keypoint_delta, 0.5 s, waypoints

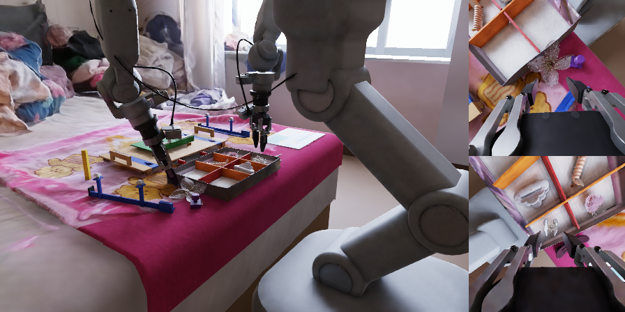R 83 388 1195, 0 100 -1, -42 0 91, 45. L -172 409 965, 33 94 11, 31 0 -95, 55. Camera 466, 0 33 94, 100 0 0

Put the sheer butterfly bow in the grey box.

R501499500502499497498499505 L505548502509495505516495498
